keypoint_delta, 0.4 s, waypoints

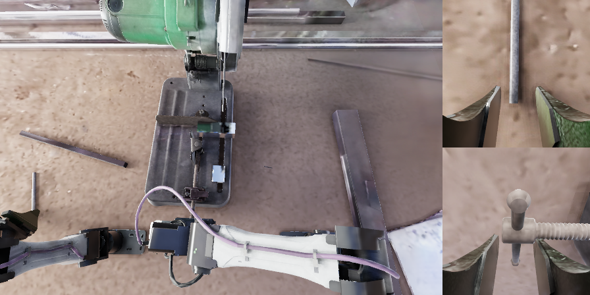R -57 672 -31, -24 97 1, 4 0 100, 36. L -613 710 30, -21 51 83, 96 -4 26, 37. Camera 738, -1 94 33, 100 1 0

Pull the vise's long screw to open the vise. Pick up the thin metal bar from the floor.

R500500500500500505500500496 L498518501492500498501496501
